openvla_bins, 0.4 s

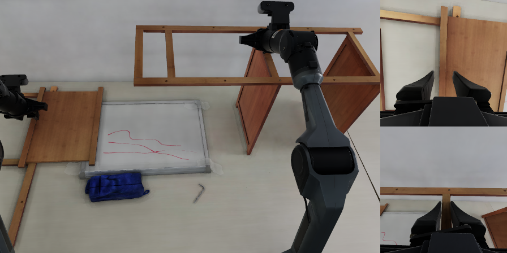R 201 -247 847, -11 -32 94, 99 -2 11, 19. L -520 -34 979, -4 35 94, 100 -4 6, 42. Camera 860, 8 -60 -80

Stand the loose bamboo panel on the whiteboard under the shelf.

128 128 128 128 128 128 0 126 134 133 128 128 128 108
